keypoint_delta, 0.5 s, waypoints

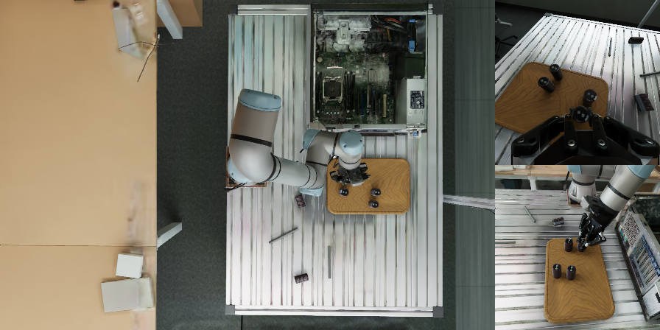R 331 1947 -12, 12 91 -41, -96 0 -26, 32. Camera 2010, -2 100 2, 100 2 0

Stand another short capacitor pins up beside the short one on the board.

R500510499468501492531501509
